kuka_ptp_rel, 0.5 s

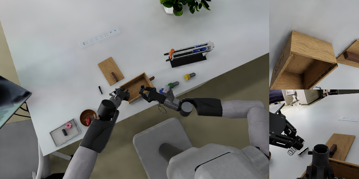R joints 28 40 -73 -105 55 -9 -22, 450 45 157, 75 64 -18, 60 -76 -24, 25. L joints -89 56 105 -98 107 -36 13, 490 134 168, 38 -48 -79, 82 58 5, 14. Camera 283 172 1120, 20 -9 -98, -41 -91 0

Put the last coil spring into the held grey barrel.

R: GRIP(12.2)
L: PTP_REL {A1 5.87, A2 6.61, A3 -3.85, A4 -11.10, A5 -3.50, A6 18.04, A7 -9.50}
L: GRIP(0.0)
